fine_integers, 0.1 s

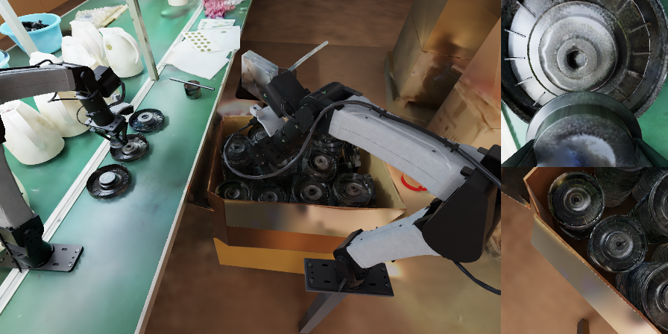R 215 -192 203, 34 32 -88, 69 -72 1, 98. L 368 312 90, 10 0 -99, -25 -97 -3, 47. Camera -230 -170 672, 65 4 -76, 6 -100 0
21501,-19192,20303,-26803,-10856,-6677,9792,36822,31189,9047,-30957,3944,-1552,4667

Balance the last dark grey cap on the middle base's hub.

21520,-19185,20293,-26795,-10854,-6691,9780,39565,30754,7911,-30983,4264,-2249,3495
